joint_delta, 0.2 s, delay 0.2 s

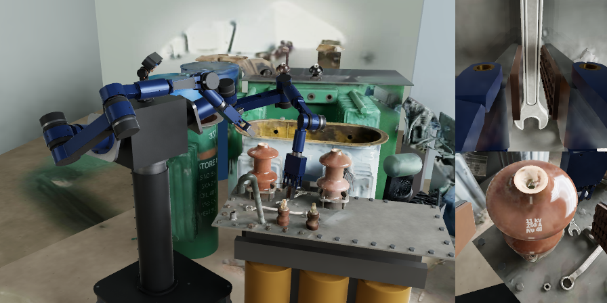R joints -140 -86 68 -61 45 14, 301 248 306, 19 68 -71, 96 -28 -1, 73. L joints 8 20 -92 70 -69 66, 441 370 23, -2 -16 -99, 99 -11 0, 12. Torso joints 30. Base. Head 39 41. Camera 1395 -1056 844, -64 69 -34, 73 68 0

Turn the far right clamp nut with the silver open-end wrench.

R500500500500500500502 L504502501502504499513 B500500500 E500500
